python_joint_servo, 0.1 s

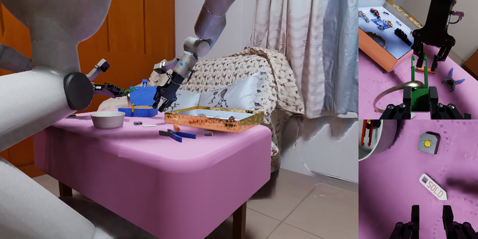R joints 71 54 -112 -90 57 35 47, 283 -178 73, -30 47 -83, 81 -33 -48, 25. L joints -13 37 51 -77 -53 0 -56, 316 -2 120, 9 -99 -8, -84 -11 52, 18. Camera -518 -566 180, 92 35 -17, 36 -93 -1
right.servo_j([1.246, 0.946, -1.948, -1.578, 0.987, 0.615, 0.818])
right.gripper.move(0.025)
left.servo_j([-0.223, 0.645, 0.897, -1.344, -0.930, -0.002, -0.980])
left.gripper.move(0.018)

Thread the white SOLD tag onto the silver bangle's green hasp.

right.servo_j([1.283, 0.908, -1.981, -1.621, 0.872, 0.599, 0.818])
right.gripper.move(0.026)
left.gripper.move(0.000)
